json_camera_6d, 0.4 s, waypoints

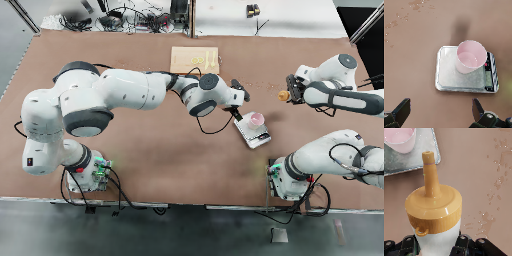R 513 -166 1015, -12 21 97, -22 -96 18, 43. L 217 -83 966, 45 22 86, 47 76 -44, 85. Camera 1026, 2 -41 -91
{"right": {"position": [0.513, -0.166, 1.015], "rotation": [-0.968, 0.191, -0.164, -0.220, -0.959, 0.181], "gripper": 0.043}, "left": {"position": [0.217, -0.083, 0.966], "rotation": [0.757, -0.606, -0.242, 0.471, 0.764, -0.441], "gripper": 0.085}}

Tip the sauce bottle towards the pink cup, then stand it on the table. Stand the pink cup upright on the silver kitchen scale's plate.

{"right": {"position": [0.454, -0.127, 1.008], "rotation": [-0.873, 0.483, -0.069, -0.479, -0.823, 0.306], "gripper": 0.003}, "left": {"position": [0.125, -0.075, 0.950], "rotation": [0.769, -0.596, -0.230, 0.464, 0.769, -0.439], "gripper": 0.085}}
